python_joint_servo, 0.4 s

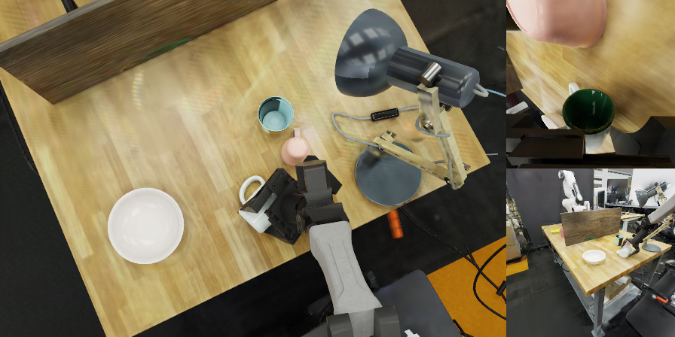R joints -20 126 80 -27 -28 52, 435 -38 42, 39 36 -85, -82 -29 -50, 74. Camera 388 -4 1135, 13 -7 -99, -48 -88 0
arm.servo_j([-0.341, 2.204, 1.399, -0.478, -0.486, 0.904])
arm.gripper.move(0.074)

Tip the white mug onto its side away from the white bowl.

arm.servo_j([-0.369, 2.062, 1.407, -0.651, -0.435, 0.708])
